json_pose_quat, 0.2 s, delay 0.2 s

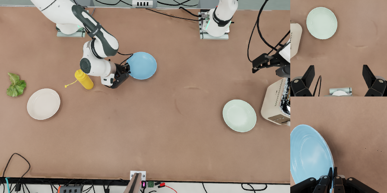R 373 -79 53, -31 48 -82, 41 -71 -57, 6. L 555 495 438, 0 -1 -100, -8 -100 0, 88. Camera 868 33 1051, -32 0 -95, -1 100 0
{"right": {"position": [0.373, -0.079, 0.053], "rotation": [0.286, -0.920, -0.252, 0.092], "gripper": 0.006}, "left": {"position": [0.555, 0.495, 0.438], "rotation": [0.002, 0.999, -0.041, 0.001], "gripper": 0.088}}

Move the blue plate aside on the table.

{"right": {"position": [0.370, -0.086, 0.035], "rotation": [0.288, -0.922, -0.243, 0.084], "gripper": 0.000}}
